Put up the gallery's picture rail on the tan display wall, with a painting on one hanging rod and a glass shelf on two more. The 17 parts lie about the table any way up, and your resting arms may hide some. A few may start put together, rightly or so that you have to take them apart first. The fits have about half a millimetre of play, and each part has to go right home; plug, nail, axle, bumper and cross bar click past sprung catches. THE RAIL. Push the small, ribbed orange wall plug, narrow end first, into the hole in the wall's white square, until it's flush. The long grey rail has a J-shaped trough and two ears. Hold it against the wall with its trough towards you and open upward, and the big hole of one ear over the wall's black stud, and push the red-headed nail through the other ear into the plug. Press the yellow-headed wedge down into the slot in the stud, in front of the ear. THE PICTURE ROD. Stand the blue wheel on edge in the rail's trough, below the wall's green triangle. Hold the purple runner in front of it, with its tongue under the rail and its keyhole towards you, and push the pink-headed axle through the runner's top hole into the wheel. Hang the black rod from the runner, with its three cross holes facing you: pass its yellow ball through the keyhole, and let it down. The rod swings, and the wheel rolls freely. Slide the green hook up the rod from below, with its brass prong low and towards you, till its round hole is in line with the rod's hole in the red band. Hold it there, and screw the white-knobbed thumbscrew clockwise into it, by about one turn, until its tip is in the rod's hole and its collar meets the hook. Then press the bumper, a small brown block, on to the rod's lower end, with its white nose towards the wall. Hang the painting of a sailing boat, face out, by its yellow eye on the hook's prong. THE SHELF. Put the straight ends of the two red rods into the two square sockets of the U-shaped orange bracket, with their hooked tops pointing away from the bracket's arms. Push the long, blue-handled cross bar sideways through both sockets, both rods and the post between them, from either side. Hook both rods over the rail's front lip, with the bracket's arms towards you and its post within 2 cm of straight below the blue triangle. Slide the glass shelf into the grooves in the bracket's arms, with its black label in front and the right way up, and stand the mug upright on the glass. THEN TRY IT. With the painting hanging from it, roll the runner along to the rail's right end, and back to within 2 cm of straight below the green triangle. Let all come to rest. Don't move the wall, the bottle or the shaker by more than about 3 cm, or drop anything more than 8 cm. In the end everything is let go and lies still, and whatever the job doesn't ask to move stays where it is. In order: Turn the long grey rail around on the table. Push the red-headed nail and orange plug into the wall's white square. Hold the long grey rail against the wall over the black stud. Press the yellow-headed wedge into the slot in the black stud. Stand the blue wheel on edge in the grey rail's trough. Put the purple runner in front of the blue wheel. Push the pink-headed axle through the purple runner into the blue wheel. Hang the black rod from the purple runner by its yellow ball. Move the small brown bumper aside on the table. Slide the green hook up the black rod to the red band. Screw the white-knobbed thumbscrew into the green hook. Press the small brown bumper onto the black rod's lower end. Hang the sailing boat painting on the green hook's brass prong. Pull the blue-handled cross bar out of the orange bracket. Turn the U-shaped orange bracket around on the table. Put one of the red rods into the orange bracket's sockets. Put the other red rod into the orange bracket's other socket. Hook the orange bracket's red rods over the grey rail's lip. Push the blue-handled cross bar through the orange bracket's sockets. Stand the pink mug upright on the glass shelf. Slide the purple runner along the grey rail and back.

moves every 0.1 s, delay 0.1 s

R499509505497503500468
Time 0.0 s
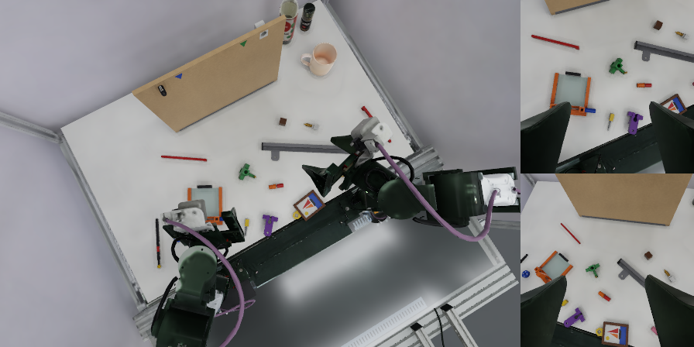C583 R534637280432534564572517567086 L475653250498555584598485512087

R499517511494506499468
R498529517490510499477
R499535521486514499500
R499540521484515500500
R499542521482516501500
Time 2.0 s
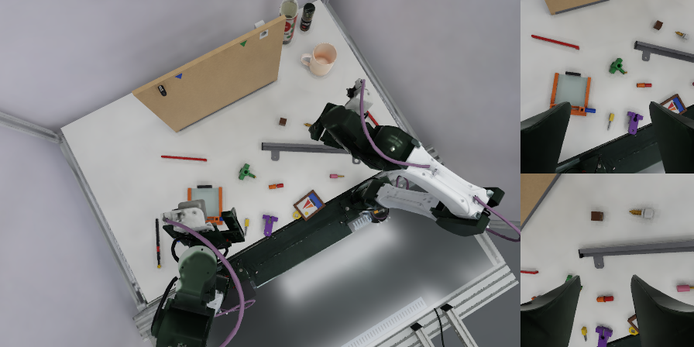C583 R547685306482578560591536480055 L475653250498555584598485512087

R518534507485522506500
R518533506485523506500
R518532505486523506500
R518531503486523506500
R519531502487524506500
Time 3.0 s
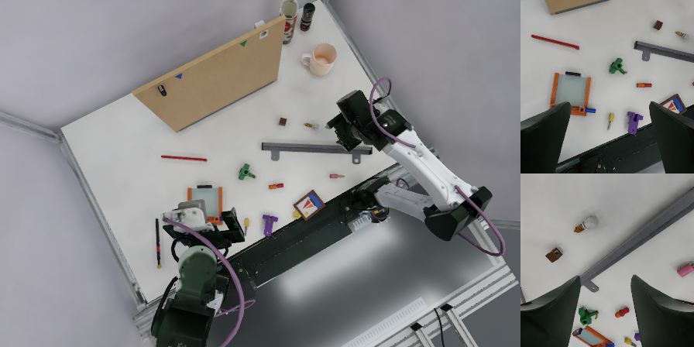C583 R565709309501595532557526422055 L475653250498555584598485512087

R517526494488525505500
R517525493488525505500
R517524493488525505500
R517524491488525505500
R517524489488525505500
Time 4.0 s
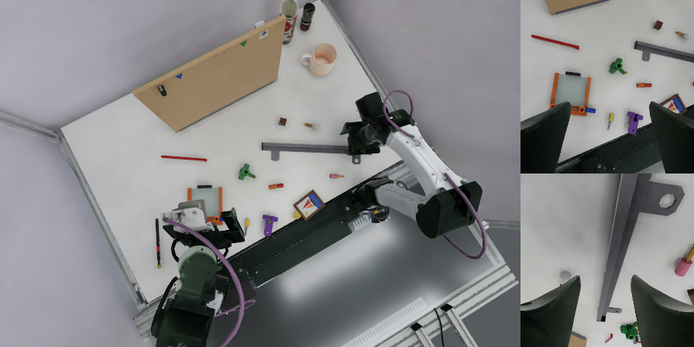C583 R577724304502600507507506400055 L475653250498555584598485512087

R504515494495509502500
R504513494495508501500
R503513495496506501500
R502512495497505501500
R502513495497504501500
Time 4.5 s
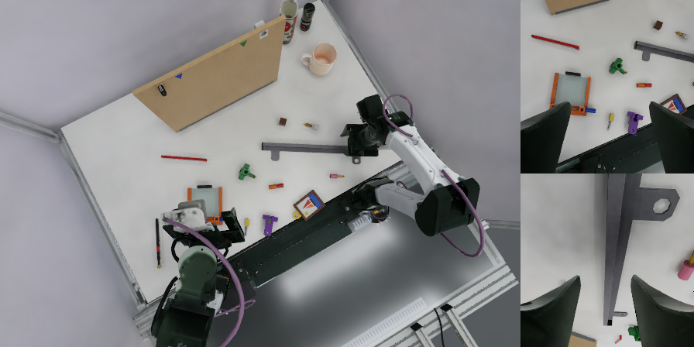C583 R578728304500600504499504400055 L475653250498555584598485512087

R502513495497504500500
R502510496497503500500
R502507496497503500500
R502505496498502500500
R502504495497502500500
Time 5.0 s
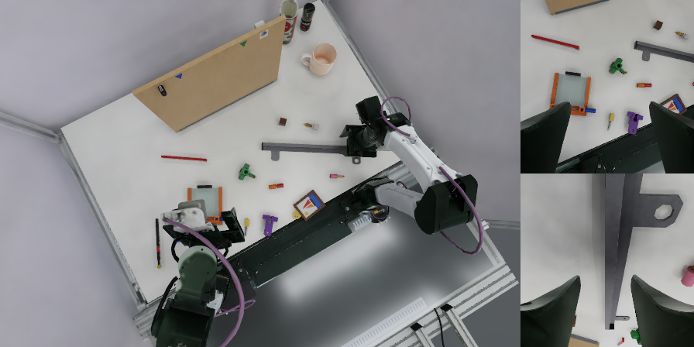C583 R578731304500600503497503400055 L475653250498555584598485512087

R502504494497502500500
R503504494497502500500
R502504494497502500500
R502503495
R500501497
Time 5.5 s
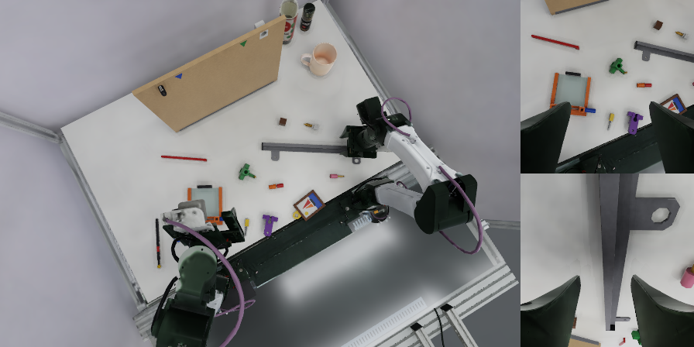C583 R578732303499600502496502400055 L475653250498555584598485512087

R501500498
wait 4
R500502500
R499504499
R499507499
R500508499
R499508501
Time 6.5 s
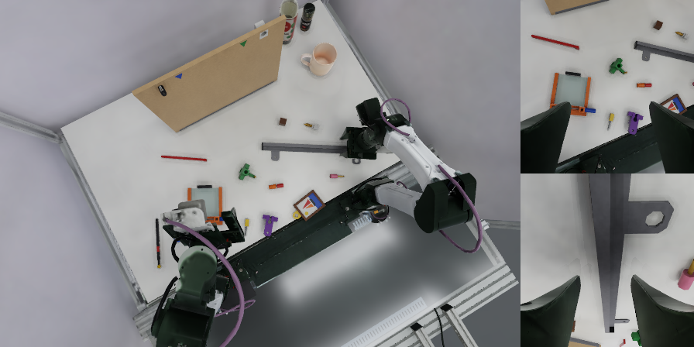C583 R579733301500600499495499400055 L475653250498555584598485512087

R498507503
R498505504
R498503504
R498501505
R498501504
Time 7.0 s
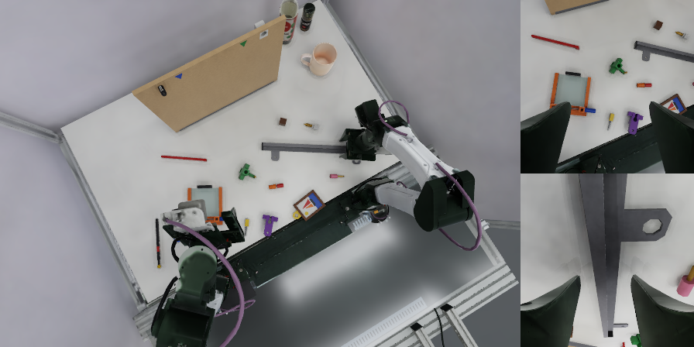C583 R579735301500600499495499400055 L475653250498555584598485512087

R498501504
R499500503
R499500502
hold
hold
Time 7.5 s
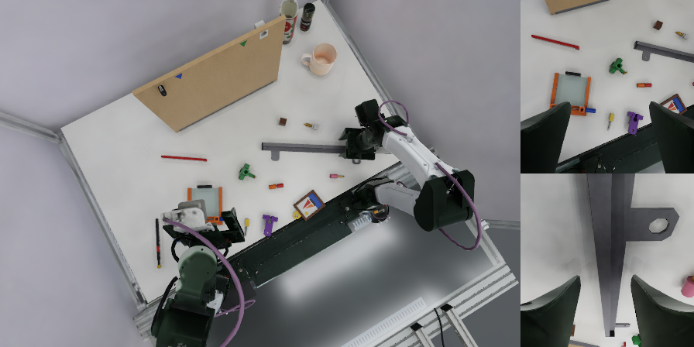C583 R579735302499600500495500400055 L475653250498555584598485512087

hold
hold
hold
R500500499500500500469
R500500499500500500470
R500500499500500500479
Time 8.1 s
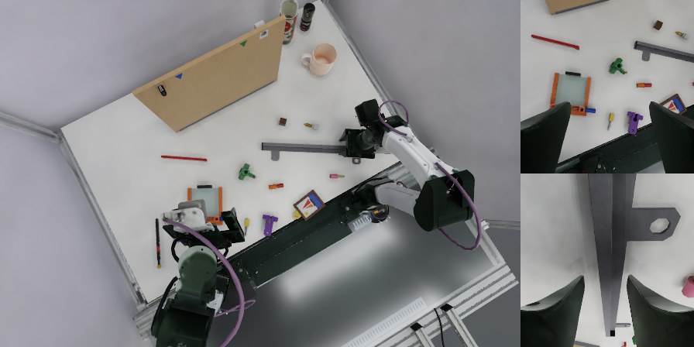C583 R579735302499600501495501400035 L475653250498555584598485512087

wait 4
R500501501
R500503500
R500505500
R500507500
R500505502
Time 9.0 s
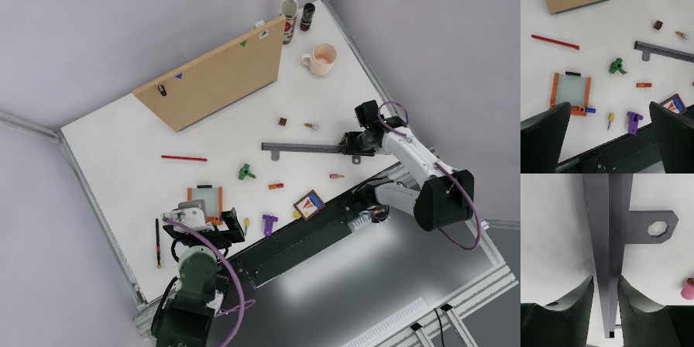C583 R579736302499600500495500400025 L475653250498555584598485512087

R500503502
R500502502
R500502502
R500502502500500500476
R500502502500500500476
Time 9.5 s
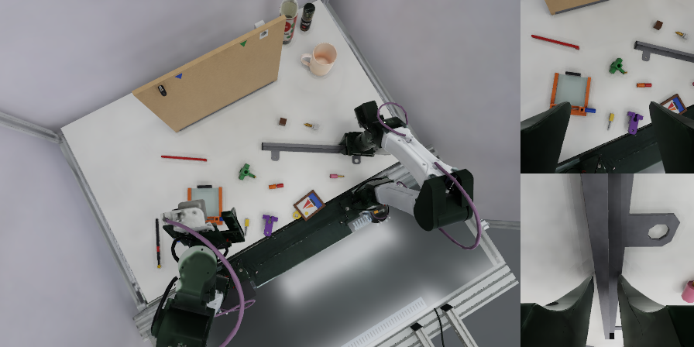C583 R579737302499600500495500400020 L475653250498555584598485512087

R500502502500500500485
R500502500499500500489
R500502500499500500489
R500502500499500500489
R500492500
R500482500
R500472500
R499463501
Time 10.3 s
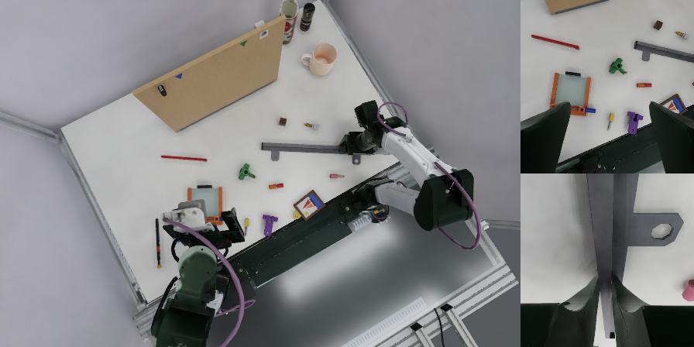C583 R578736302499600500495500400012 L475653250498555584598485512087

R499468501
R500478498
R501488495
R501491496
R500491499
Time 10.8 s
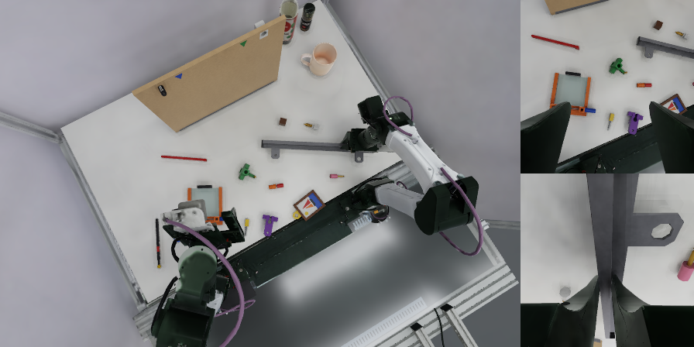C583 R578729302499600500495500400012 L475653250498555584598485512087

R500491501
R499492502
R499493502
R499496501
hold
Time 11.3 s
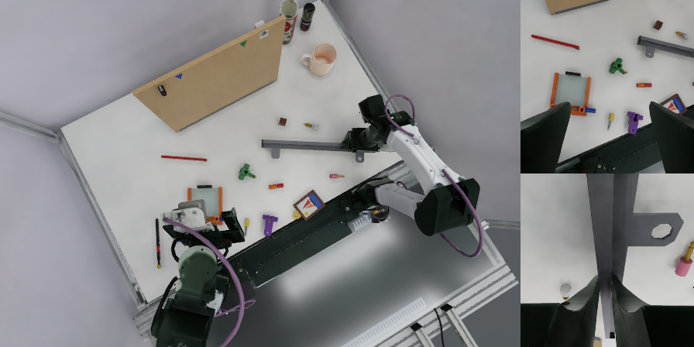C583 R578727302499600501495501400012 L475653250498555584598485512087

hold
hold
hold
R499488501501499500490
R499475502
R496463502501496501490
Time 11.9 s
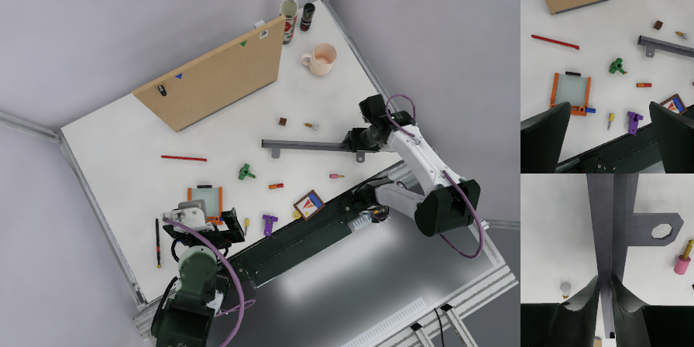C583 R578726303499600501494501400012 L475653250498555584598485512087

R493459500501493501490
R487465495500488502490
R482471492500483502490
R476480492500477503490
R472484494502474504490
